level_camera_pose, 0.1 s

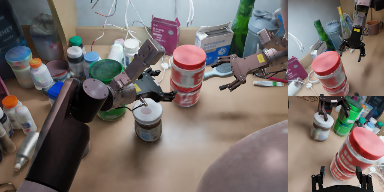R 216 589 627, -91 40 -7, -23 -35 91, 68. L 46 558 566, 67 41 62, 56 26 -78, 69. Camera 726, -1 73 68, 100 1 0
R554647407409540493477465591068 L512640392567541562556526422069

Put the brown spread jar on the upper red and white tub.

R550654395406532490478462590069 L502641379568534565558528424069
